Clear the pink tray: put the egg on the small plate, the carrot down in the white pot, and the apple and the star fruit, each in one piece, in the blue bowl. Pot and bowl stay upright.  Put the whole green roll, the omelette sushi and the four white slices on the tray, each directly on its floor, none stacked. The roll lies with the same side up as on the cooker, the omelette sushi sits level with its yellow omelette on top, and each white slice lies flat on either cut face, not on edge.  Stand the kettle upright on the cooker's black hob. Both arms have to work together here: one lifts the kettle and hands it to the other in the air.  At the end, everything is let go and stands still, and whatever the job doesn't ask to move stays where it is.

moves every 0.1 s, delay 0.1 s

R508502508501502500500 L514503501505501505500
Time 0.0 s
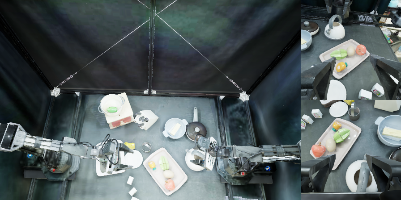C564 R559772305432573511470487406060 L488759296595528490495484402059

R516504516502503501500 L528506501510502510500
R520506523502506501500 L538505502513503512500
R522507525502507501500 L541504502514503513500
R523507525502507501500 L541506502514504514500
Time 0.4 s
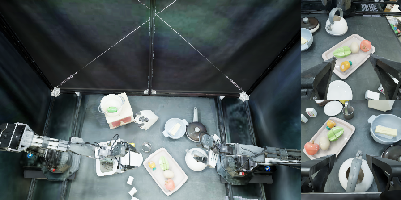C564 R564774310432572516468490406060 L496762297591542492494494400059

R525508527502508501500 L541506502515505514500
R527508528501509502500 L537507502514506513500
R528508529501509502500 L534506502513506512500
R523506524499509503500 L527503500509504509500
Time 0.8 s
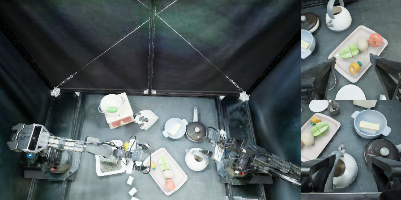C564 R574777320434571524463497407060 L509767298580559495487510401059

R511502513497507504500 L528505499507505512500
R501499502497503504500 L532508497508507515500
R497499497497500502500 L533512494507508517500
R498500498 L531514493506508517500
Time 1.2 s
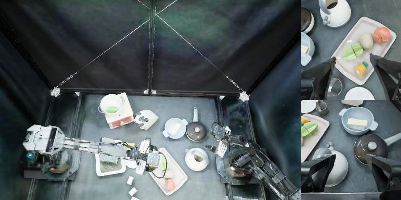C564 R579778325435570529457496410060 L518773298568574498477517404059

R498500499 L527514490504510517500
R498500499 L524513489503511517500
R498500499 L520513486502512516500
L516512486502513516500
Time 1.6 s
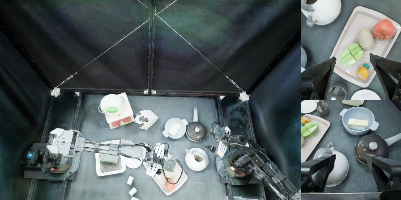C564 R578778325434570528457495410060 L527782296547588496462516409059

L512513485501513514500
L509511486499512512500
L507508488499510509500
L506503489499508506500
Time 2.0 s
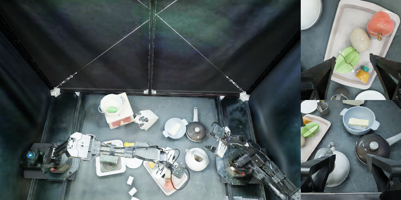C564 R578778324434570527457494410060 L529791293527596491446508416059

L505500491499507504500
L504497491498506502500
L504495492498505501500
L504494493499505500500
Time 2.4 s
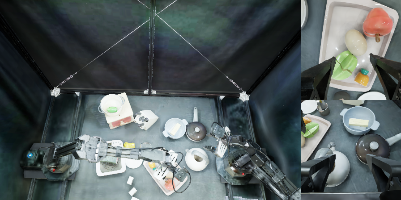C564 R578778324434570527456494410060 L529796291518598489440502420059

L504494494499505501500
L504494493499505501500
L505492493499504500500
L505490494499502498500
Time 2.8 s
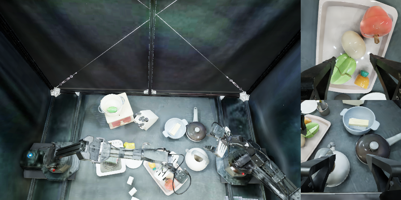C564 R578778324434570527456494410060 L529800290512598488436498423059

L505486495499501497500
L505485495499501497500
L505485495499501497500
L505485496499501496500
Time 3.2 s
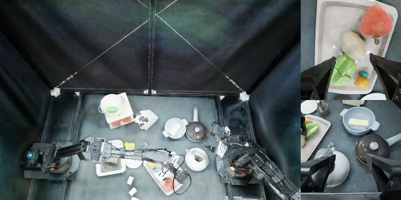C564 R578778325434570527456494410060 L529800290512598487436498423059

L503488496499501497500
L503488496
L502490498
L502491498
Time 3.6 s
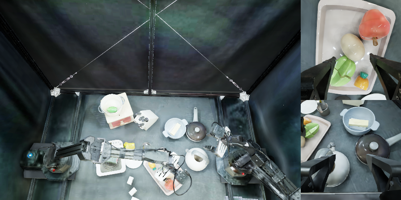C564 R578778325434570527456494410060 L530798289513598486435498424059

L501494500
L500497500
L501498500
hold
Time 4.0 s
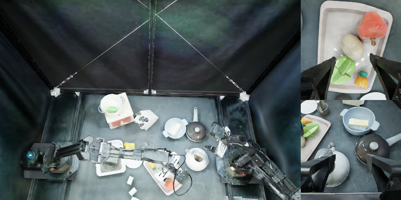C564 R578778325434570527456494410060 L530796289515598486435499424059

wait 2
L500510499
L500517498
L499523497
L497525497
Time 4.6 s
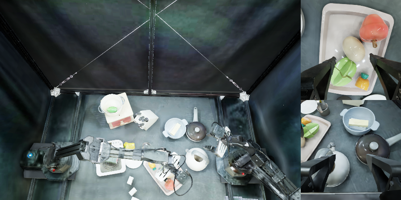C564 R578778325434570527456494410060 L532797288517598486435500424059

L496527498501501503500
L495524498501501504500
L495523499501501504500
L496522499500500504500
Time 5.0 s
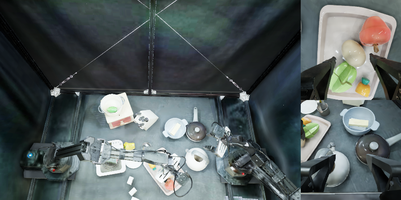C564 R578778325434570527456494410060 L532800287517597486435501424059

L498521499500500503500
L499521499
L500519499
L499516499
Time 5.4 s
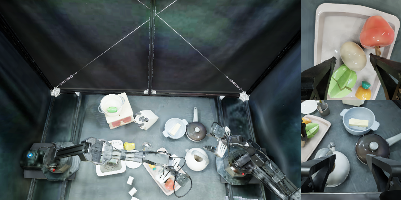C564 R578778325434570527456494410060 L532804287516598486435500424059

L499512499
L498511499
L498511499
L498511499
L498511499
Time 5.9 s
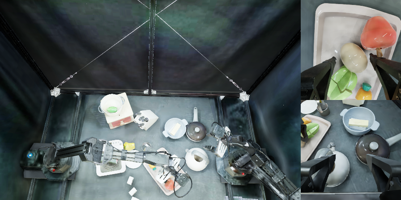C564 R578778325434570527456494410060 L532805287516598486435500424059

L498508500
L499504500
L500503500
hold
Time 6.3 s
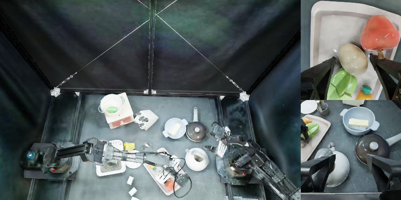C564 R578778325434570527456494410060 L532807287515598486435499424059

hold
hold
hold
L500499500500500500460
L500499500500500500460
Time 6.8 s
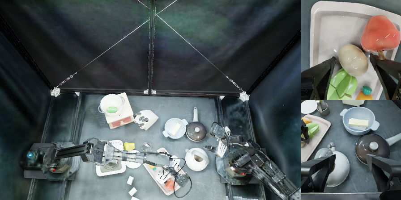C564 R578778325434570527456494410060 L532807287515598486435499424045

L500500500500500500460
L500500500500500500460
L500500500500500500460
L500500501500500500460
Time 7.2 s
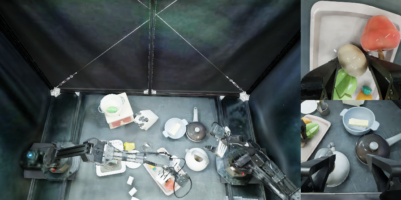C564 R578778325434570527456494410060 L532807287515598486435499424042

L498484501
L497468501
L487461506
L477460510500501498490
L481472510
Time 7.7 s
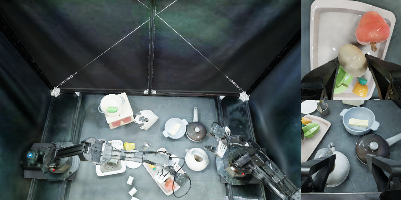C564 R578778325434570527456494410060 L529801287513598486434498425042

L477483513
L471487517500501499490
L466486521
L464486521
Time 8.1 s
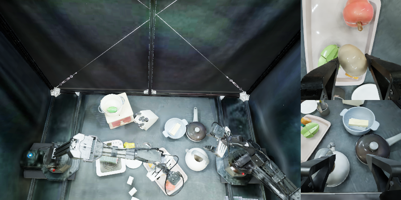C564 R578778325434570527456494410060 L520796289513598486432499427042

L463490521500500499490
L462493520
L462496520500501500490
L462498520
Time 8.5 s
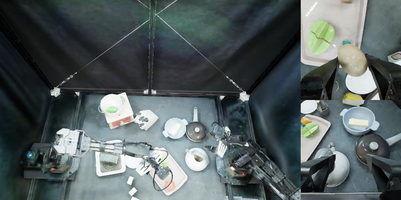C564 R578778325434570527456494410060 L508793295514598486431499428042

L461501520
L461503521500500500490
L462509520
L464512519499500500490
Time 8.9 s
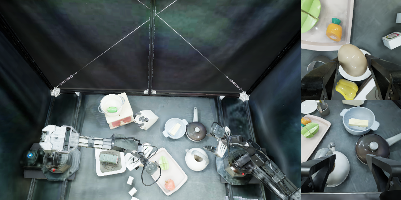C564 R578778325434570527456494410060 L495793300514598486429500430042

L475510514
L481515512
L484519510500500501490
L485521510
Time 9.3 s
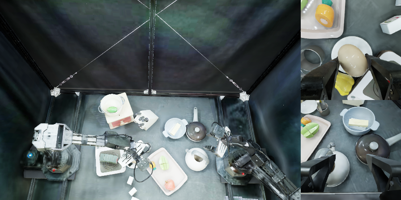C564 R578778325434570527456494410060 L488796304514598485428500430042

L488516509
L492515507
L494516506
L495517505
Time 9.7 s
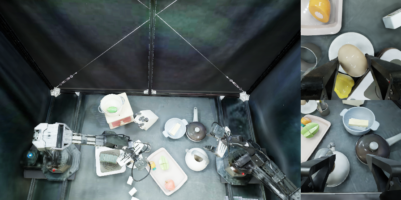C564 R578778325434570527456494410060 L486800305515598485428501431042

L495517505500499503490
L494517506500499503490
L494517505499499503490
L494517506499498503490
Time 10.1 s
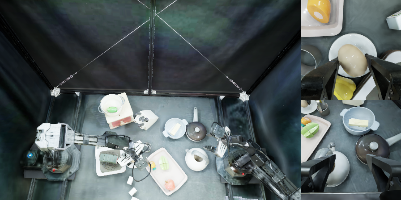C564 R578778325434570527456494410060 L487803305516598485427501431042

L493514505499498503490
L492511504500499503490
L492509504
L492509504
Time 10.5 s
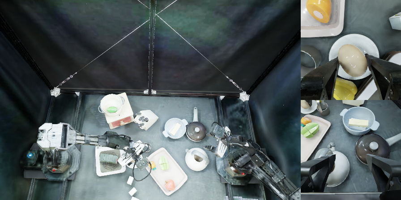C564 R578778325434570527456494410060 L487804306515598485428501431042

L492509504
L492509504
L495507504
L497504502
L498502501
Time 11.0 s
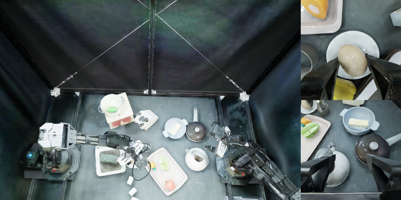C564 R578778325434570527456494410060 L485806307514598485428499431042

hold
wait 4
L500501500500499500514
L500500500500499500514
L500500500500500500511
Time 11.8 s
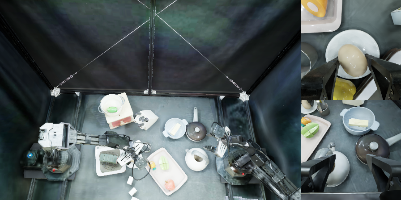C564 R578778325434570527456494410060 L485807307513598485428499430048

hold
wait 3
L500483500
L501467499501499501500
L516461495503497501500
